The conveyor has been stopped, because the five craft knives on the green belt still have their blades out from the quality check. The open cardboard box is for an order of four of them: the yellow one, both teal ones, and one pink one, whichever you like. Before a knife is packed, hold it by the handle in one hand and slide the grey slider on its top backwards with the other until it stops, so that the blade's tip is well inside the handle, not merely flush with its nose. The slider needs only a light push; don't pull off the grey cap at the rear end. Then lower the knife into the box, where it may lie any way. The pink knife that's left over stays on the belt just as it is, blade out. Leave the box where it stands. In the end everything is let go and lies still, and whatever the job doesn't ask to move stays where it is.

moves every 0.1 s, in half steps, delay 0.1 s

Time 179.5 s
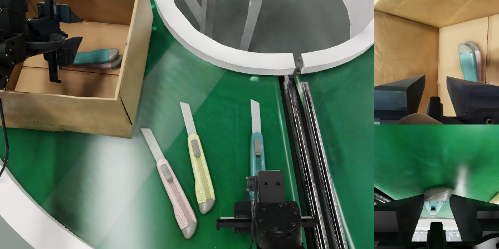C567 R534670287500570571400501499035 L447638363529567568493572431029

R501474494 L512390465514500497500
R501456494500498500490 L524406437506500497500
R497450492507488487490 L537430414496500498500
R493452491512478477490 L548450401490500499500
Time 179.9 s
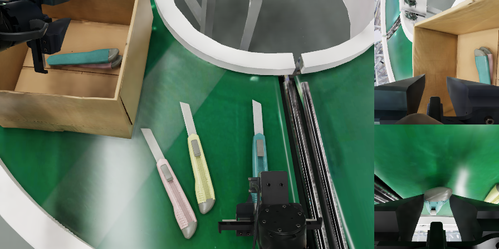C567 R534665285500571570400502498035 L450617355529561573494578437029

R491462487515468466490 L549472392482500500500
R491468489516464462490 L545482389478498500500
R489470493518464460490 L543490387474498501500
R485470495520464462490 L543494385472498501500
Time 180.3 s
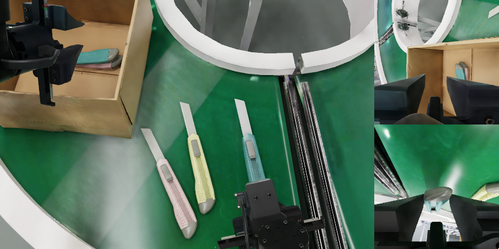C567 R532659282499566575405523479035 L459611335530569567492571430029

R485470495522462462490 L540506381468500501500
R485470495522462462490 L536514378464500500500
R479468496524462463490 L528530379456500500500
R476468496526462463490 L520542379450502499500
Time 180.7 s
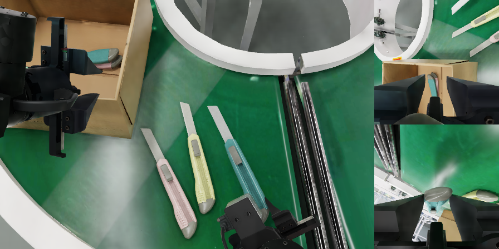C567 R530656280496558581421548462035 L468611314530580552490556418029

R472470499529462465490 L507560389443504498500
R468468499529462467490 L498572400441504498500
R462466500531460471490 L494568418447504497500
R460468500533460470490 L491562431453504497500
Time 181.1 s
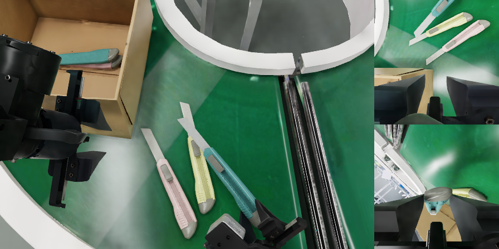C567 R526653278488548587445570454035 L469623296531593522488527404029

R454468503538460474490 L493546446463504496500
R450466503538460476490 L493536454472504497500
R446462505540460478490 L494522464480504498500
R442462506542460480490 L495512474486502497500
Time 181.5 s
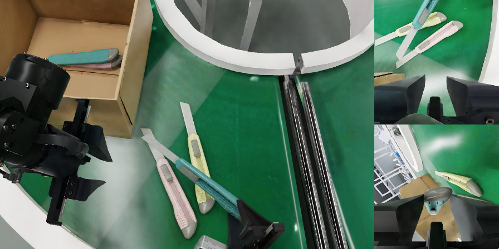C567 R518650278473534590469586459035 L468632288532595502485507401029

R440466504542460482490 L498506480490500499500
R440464502545460483490 L499502486492500499500
R446464501541464486490 L499498488
R452466503535468488490 L499496488
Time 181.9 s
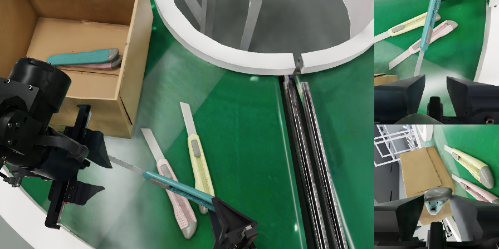C567 R508648278455518587489596475035 L468634287532595498484503401029

R462472500527474489490 L499494490
R470480499521480492490 L499494490
R482484500516486494490 L499496492
R488488499512490497490 L500496496
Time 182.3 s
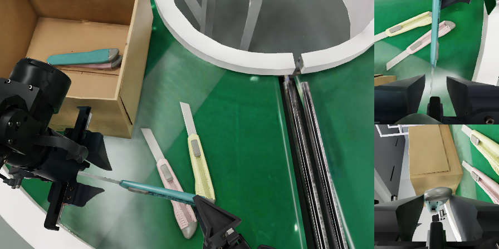C567 R502645279443509582499599488035 L468633286533594497484502401029

R492490499508494499490
R496492498
R498492498
R498492498
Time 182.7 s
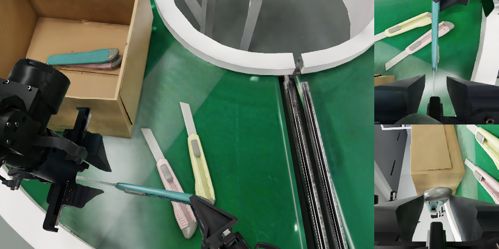C567 R501644279441507581501600492035 L468633285533594496484501401029

R498492498
R498492498
R498494498
R500496500
hold
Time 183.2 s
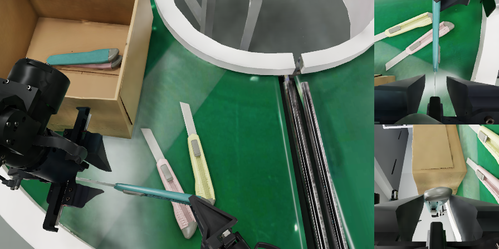C567 R501643279440506580500600493035 L468633285533594496484502401029

hold
hold
L508524501
L515546505500498502500
L517550506
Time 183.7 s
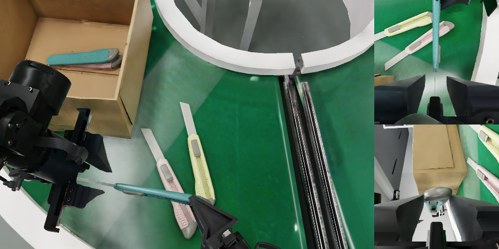C567 R501643279440506580500600493035 L468635285533594496485501401029

L515542509
L509530505
L504522504
L500512502500500502481
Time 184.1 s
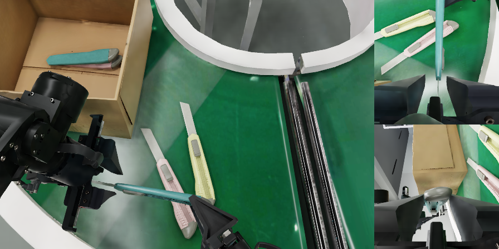C567 R501643279440506580500600493035 L471642286533594496485501401029

L500508500500500502481
L500506500500500502489
L498506500
L498506500
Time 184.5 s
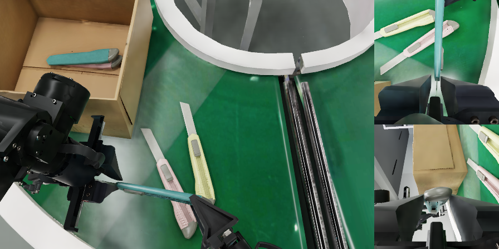C567 R501643279441506580500600493035 L471642286533594496486501401011

L500506500
L498504500
hold
hold
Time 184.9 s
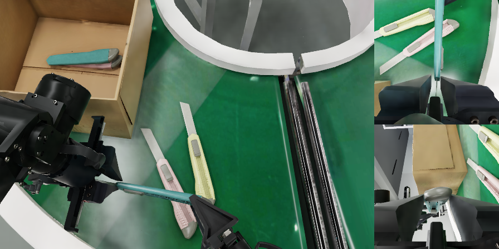C567 R501643279441506580500600493035 L471643286532595496486501401011

R498500498 L506500499
R496500498 L512500499
R494500497500496500490 L526498495500502498500
R491498495 L536496494499502494500
